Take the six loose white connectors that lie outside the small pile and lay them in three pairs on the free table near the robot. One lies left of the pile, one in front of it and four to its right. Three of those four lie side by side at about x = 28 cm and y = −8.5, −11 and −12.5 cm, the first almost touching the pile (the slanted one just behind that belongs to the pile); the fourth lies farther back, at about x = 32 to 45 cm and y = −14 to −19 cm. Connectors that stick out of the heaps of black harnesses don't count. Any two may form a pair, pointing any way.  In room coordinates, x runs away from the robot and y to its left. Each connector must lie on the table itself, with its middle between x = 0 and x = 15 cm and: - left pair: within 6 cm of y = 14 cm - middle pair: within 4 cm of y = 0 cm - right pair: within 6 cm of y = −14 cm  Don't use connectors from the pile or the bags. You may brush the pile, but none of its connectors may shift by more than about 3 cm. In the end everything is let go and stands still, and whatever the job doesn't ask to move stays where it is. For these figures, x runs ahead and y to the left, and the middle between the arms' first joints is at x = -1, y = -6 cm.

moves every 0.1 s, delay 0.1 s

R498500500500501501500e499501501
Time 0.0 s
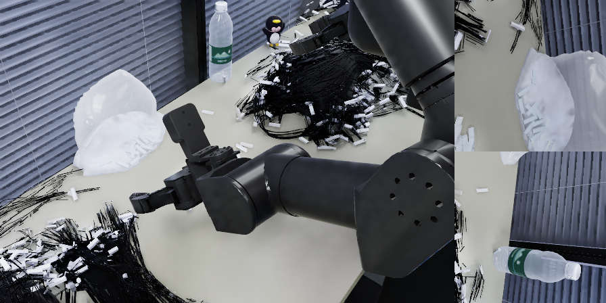C539 R540622510429556542550498587106e653553441 L467652420444558560574502567105e551565331

R492500500498502503500e497506503
R483501499496504505500e493512506
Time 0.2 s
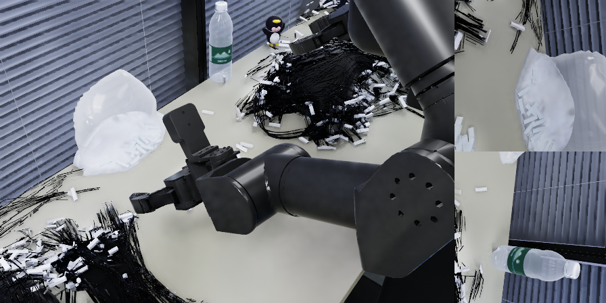C539 R538622510428555543551500586106e652554441 L467652420444558560574502567105e551565331

R474501500494507508500e489518510
R466502497491508510500e486523513
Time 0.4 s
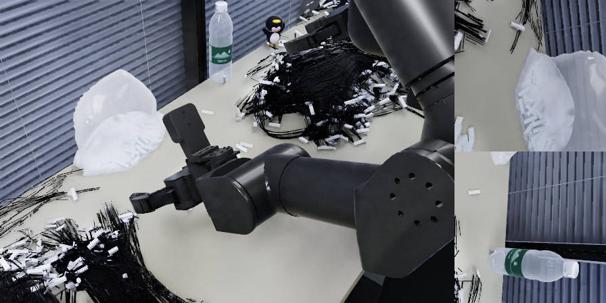C539 R534622510428553544556506583106e650557443 L467652420444558560574502567105e551565331

R462504495489509510500e482526516
R458506492487510509500e479528520
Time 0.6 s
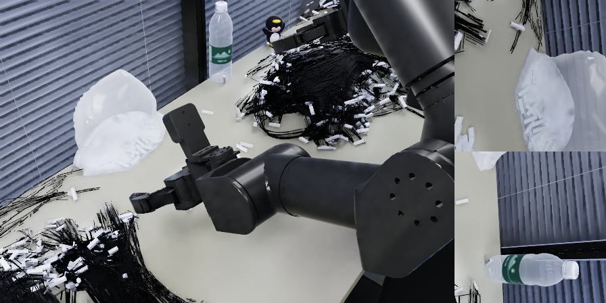C539 R529623509428552545559514579106e648561445 L467652420444558560574502567105e551565331

R455509488486510508500e475529523
R454512484484509506500e471529525
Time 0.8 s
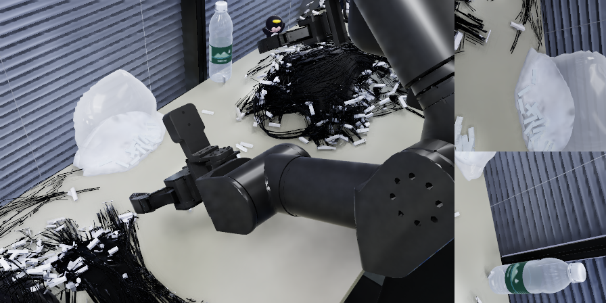C539 R521625508428553546565526572106e644566449 L467652420444558560574502567105e551565331

R455517478482508503500e468528528
R458520473482506499500e466526531
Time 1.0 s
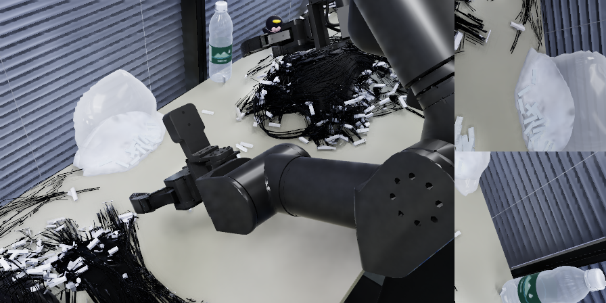C539 R512629504430556544569536563106e638572454 L467652420444558560574502567105e551565331

R462524468482504495500e464523532
R469526466483502492500e463520533
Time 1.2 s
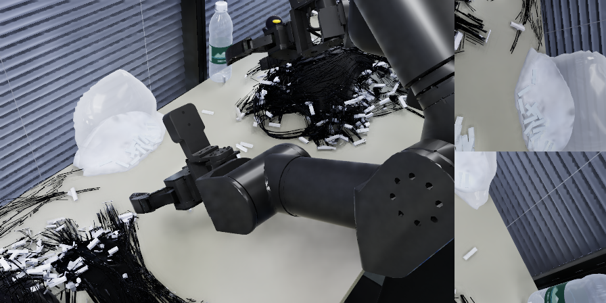C539 R505634498434564539573543553106e631577460 L467652420444558560574502567105e551565331

R477527465485501489500e463516534
R487528465487499485500e463512534
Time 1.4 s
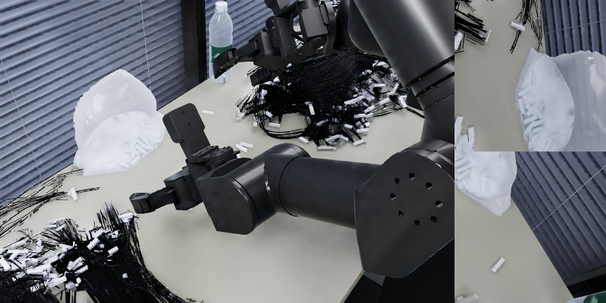C539 R500641489442576530579543544106e622581468 L467652420444558560574502567105e551565331

R495527468489497482500e463508533
R504525475492497481500e465505532
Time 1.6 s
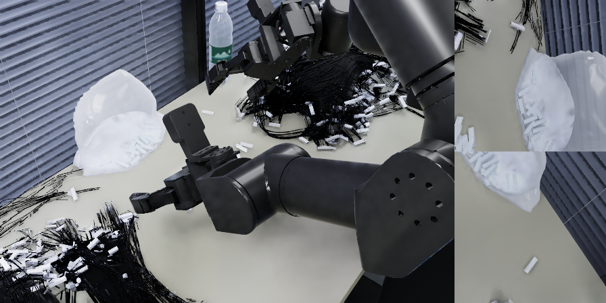C539 R499648481452585521583536541106e615583475 L467652420444558560574502567105e551565331

R511522482494497480500e468501531
R516519488496496480500e471499528
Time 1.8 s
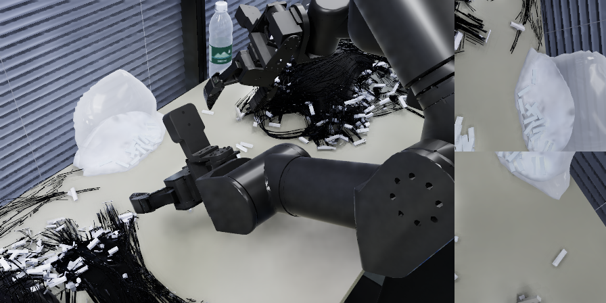C539 R501651477462591517587529541106e610584479 L467652420444558560574502567105e551565331

R518514495498497482500e474497525
R519511500500497484500e479496521
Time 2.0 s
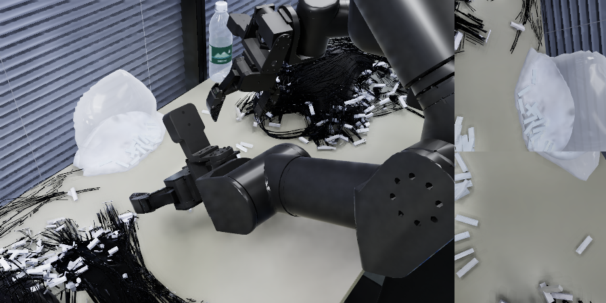C539 R505655475475596513589517542106e605583484 L467652420444558560574502567105e551565331

R517508502501497486500e483496517
R513504503501498489500e487497512
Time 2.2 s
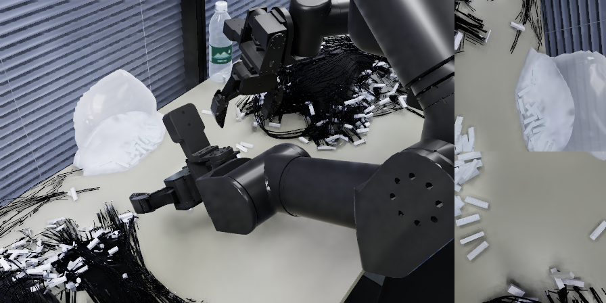C539 R510657474486598512590507544106e601583488 L467652420444558560574502567105e551565331

R507502504501499494500e493498507
R502501503e498499504
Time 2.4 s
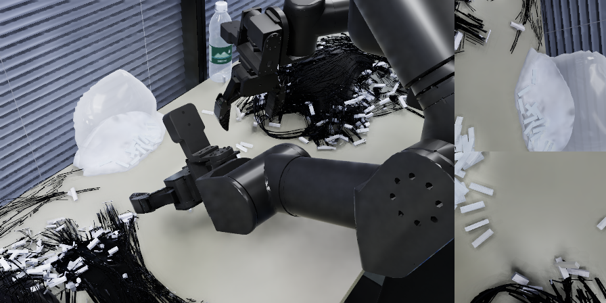C539 R512658475493599512589500545106e598582490 L467652420444558560574502567105e551565331

R502501501
hold
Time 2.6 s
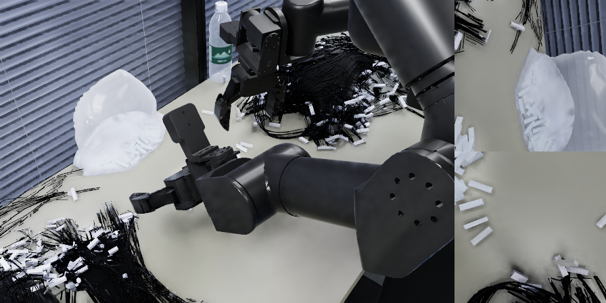C539 R512658475494599512589500545106e598582491 L467652420444558560574502567105e551565331

hold
hold
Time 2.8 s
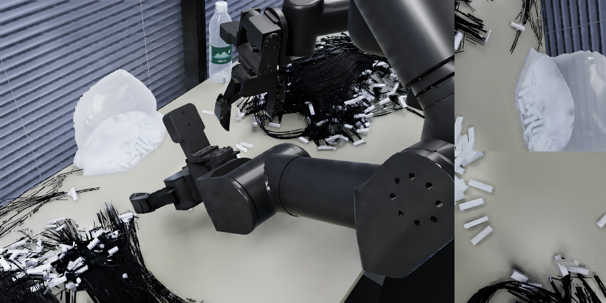C539 R512658475494599513589500545106e598582491 L467652420444558560574502567105e551565331

hold
R500503502498508500460
R500506503497515500460
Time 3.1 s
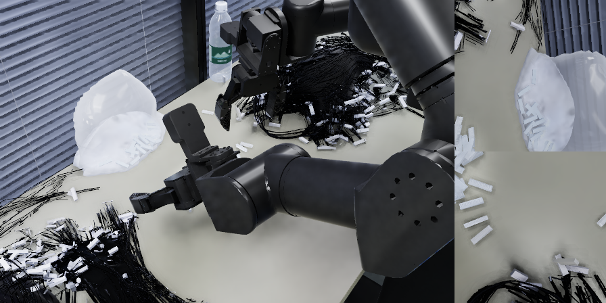C539 R512659476494599512591500541102e598582490 L467652420444558560574502567105e551565331

R501511505496523500460
R502515506495528500460
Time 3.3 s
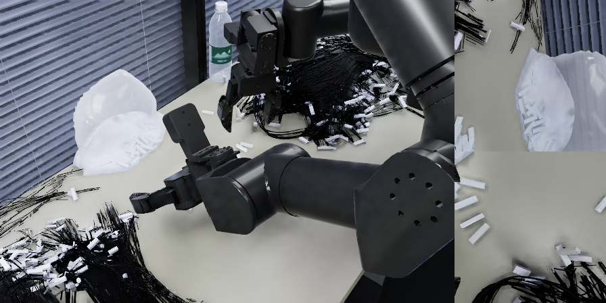C539 R512660477496599510596501527070e598583487 L467652420444558560574502567105e551565331

R503519507494532499473
R503520508494534499483e494505483
